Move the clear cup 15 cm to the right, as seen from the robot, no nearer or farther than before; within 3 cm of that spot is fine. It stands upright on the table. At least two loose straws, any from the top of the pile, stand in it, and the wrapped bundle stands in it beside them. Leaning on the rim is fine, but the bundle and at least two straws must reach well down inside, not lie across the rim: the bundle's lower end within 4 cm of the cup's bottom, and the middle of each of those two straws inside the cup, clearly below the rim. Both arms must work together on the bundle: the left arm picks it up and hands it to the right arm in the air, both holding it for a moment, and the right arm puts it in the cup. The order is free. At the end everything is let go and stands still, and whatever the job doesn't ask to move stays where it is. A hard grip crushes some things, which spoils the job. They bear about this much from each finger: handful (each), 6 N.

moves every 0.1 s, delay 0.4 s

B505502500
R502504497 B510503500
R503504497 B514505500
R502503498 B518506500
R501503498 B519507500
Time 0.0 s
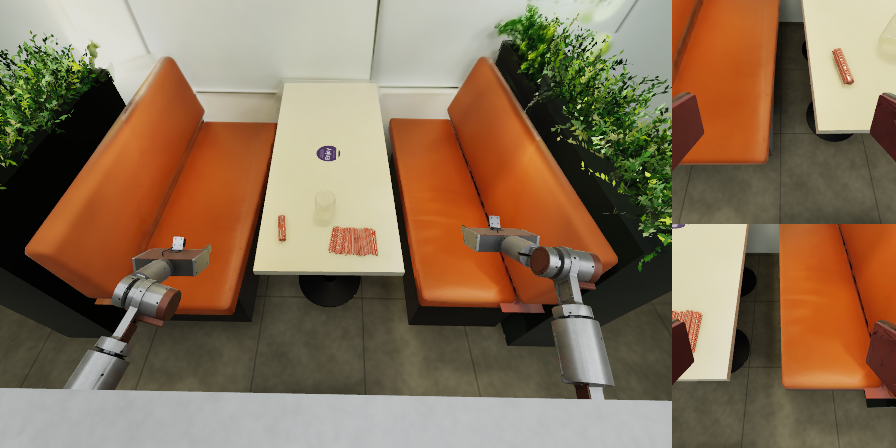C553 R606695391501566575600500499084e610657253 L397704378501565576600500499084e391659239 E500552

R501503498 B520507500
R501502499 B520507500
B520507500
B519507500
B519507500
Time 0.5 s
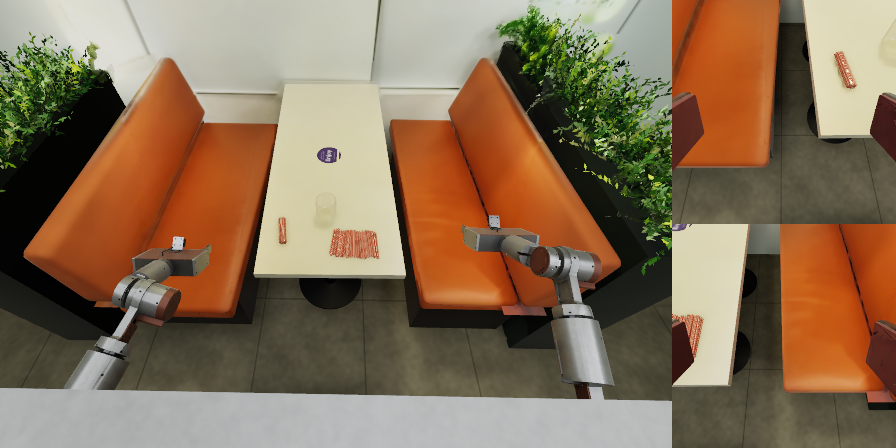C553 R606695391501566575600500499084e610657253 L397704378501565576600500499084e391659238 E500552

B519507500
B519508500
B520508500
B520508500
B520507500
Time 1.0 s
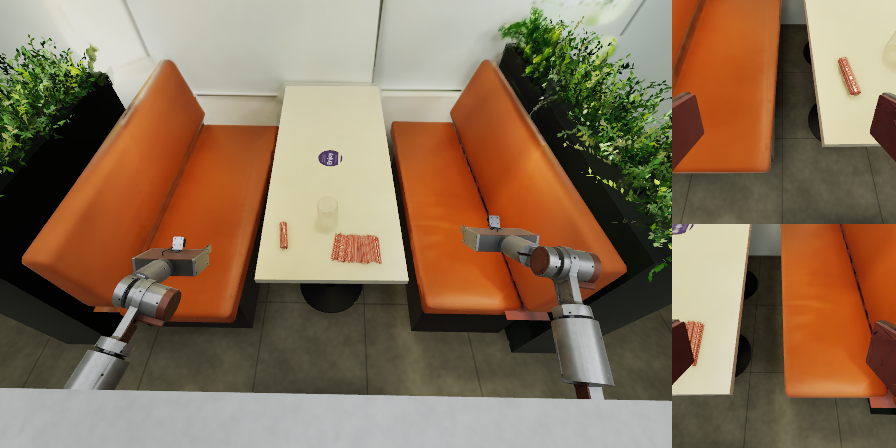C553 R606695391501566575600500499084e610657253 L397704378501565576600500499084e391659238 E500552

B520507500
B519507500
B519507500
B519507500
B520507500
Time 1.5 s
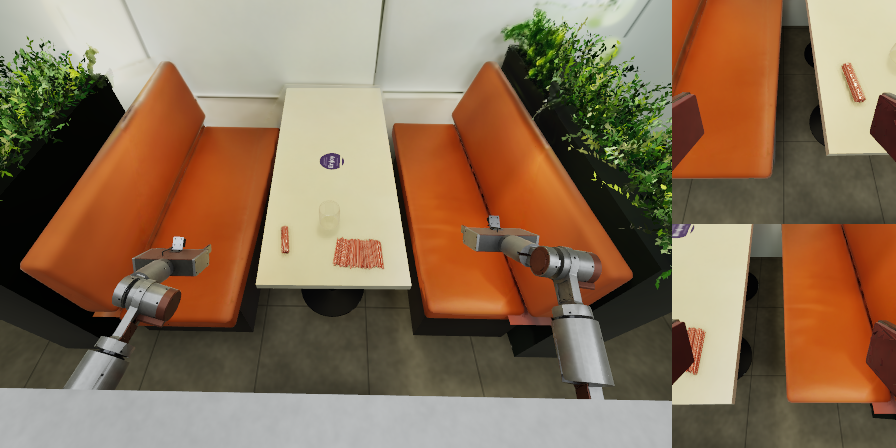C553 R606695391501566575600500499084e610657253 L397704378501565576600500499084e391659238 E500552

B520507500
B520507500
B520507500
B519507500
B519507500
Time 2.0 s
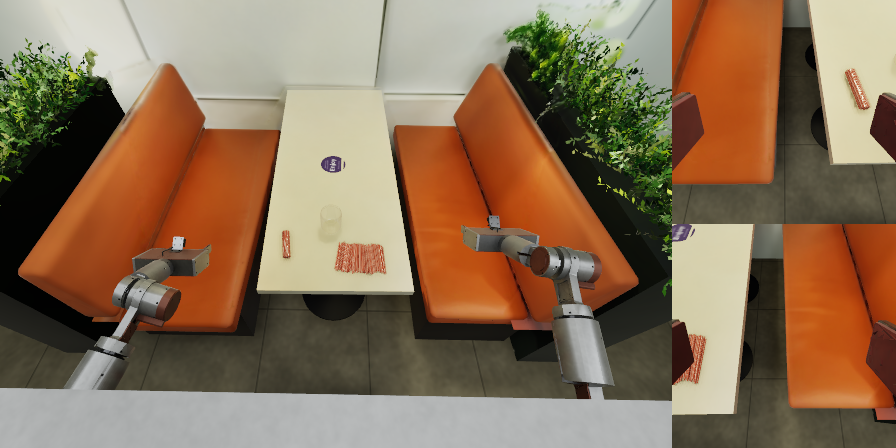C553 R606695391501566575600500499084e610657253 L397704378501565576600500499084e391659238 E500552

B519508500
B519508500
B520508500
B520507500
B520507500
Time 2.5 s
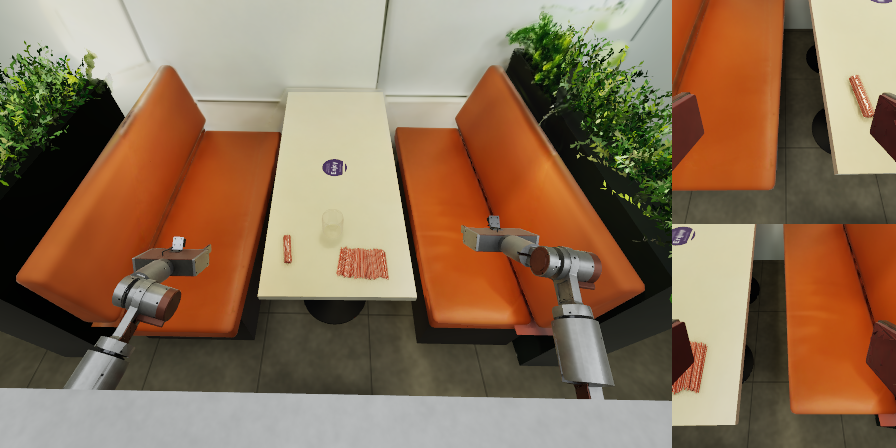C553 R606695391501566575600500499084e610657253 L397704378501565576600500499084e391659238 E500552

B520507500
B520507500
B519507500
B519507500
B519507500
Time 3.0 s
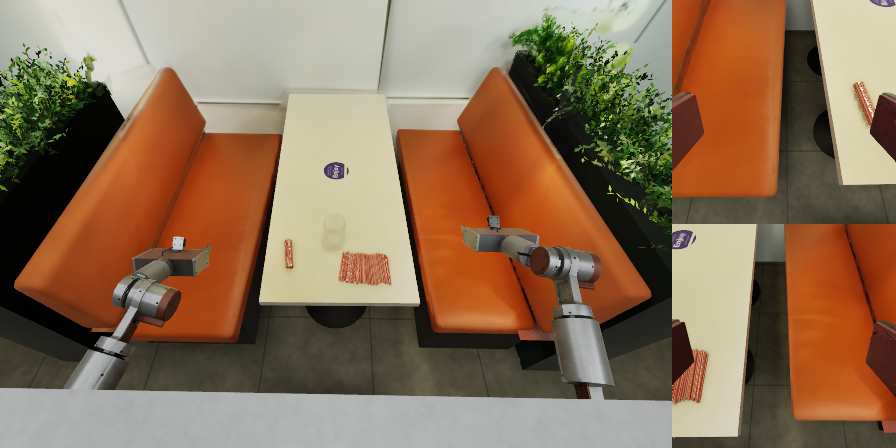C553 R606695391501566575600500499084e610657253 L397704378501565576600500499084e391659238 E500552

B519507500
B520507500
B520507500
B520507500
B520508500
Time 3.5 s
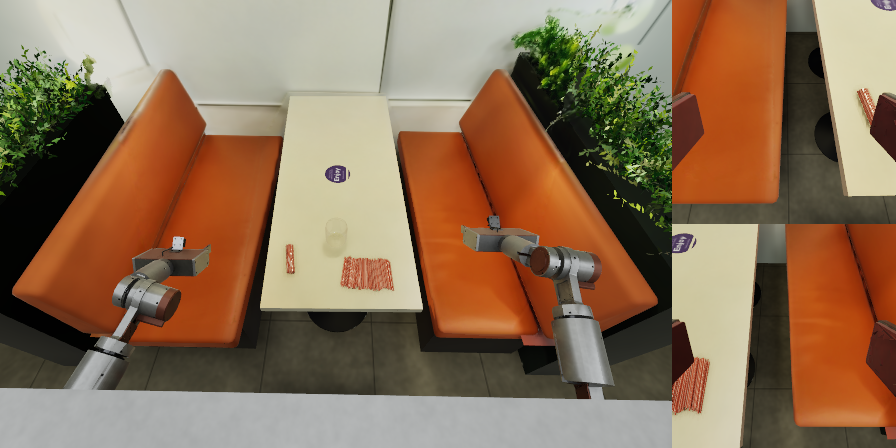C553 R606695391501566575600500499084e610657253 L397704378501565576600500499084e391659238 E500552

B519508500
B519508500
B519507500
B520507500
B520507500
